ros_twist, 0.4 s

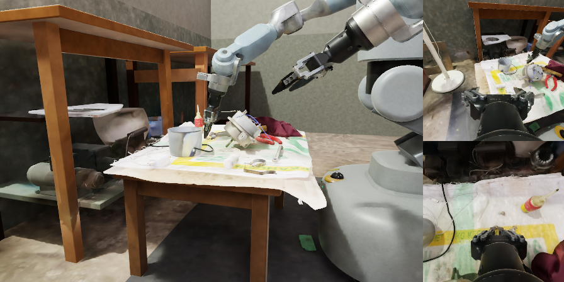R 615 -95 14, 26 0 -97, 0 -100 0, 12. L 291 324 204, 77 -23 -59, -27 -96 3, 104. Camera 237 983 230, 31 -93 -20, -95 -31 -1

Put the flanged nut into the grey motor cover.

right_twist: {linear: {x: -0.011, y: 0.009, z: 0.045}, angular: {x: 0.00, y: 0.00, z: 0.01}}
right_gripper: {position: 0.000}
left_twist: {linear: {x: 0.000, y: 0.000, z: 0.000}, angular: {x: 0.00, y: 0.00, z: 0.00}}
left_gripper: {position: 0.104}
